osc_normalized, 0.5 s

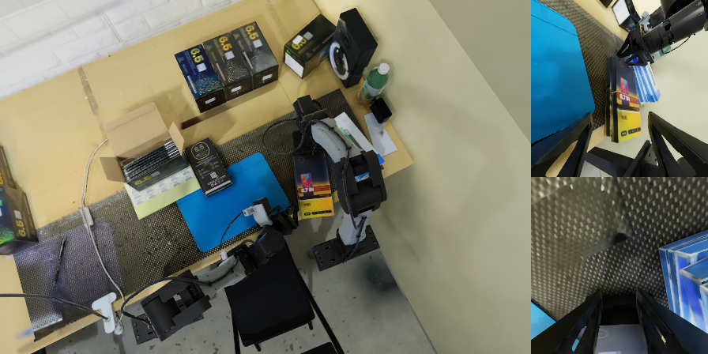R 354 -309 30, 6 -1 -100, -25 -97 0, 47. L 180 -161 85, 59 -69 -41, -19 -61 77, 73. Camera 40 -47 1139, 23 -8 -97, -36 -93 -1

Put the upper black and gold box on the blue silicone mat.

[0.001, 0.003, 0.000, -0.003, -0.007, 0.000, 0.06, -0.293, -0.034, -0.107, -0.135, 0.095, -0.062, -0.48]
